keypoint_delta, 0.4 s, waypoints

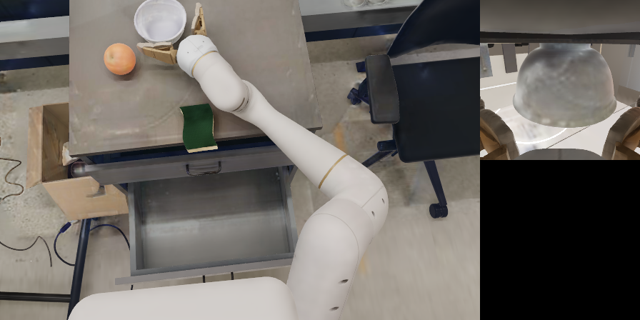R -177 864 614, -63 8 77, -77 1 -64, 157. Camera 929, 0 95 30, 100 0 0

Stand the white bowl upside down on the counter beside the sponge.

R493503508455501462545499536
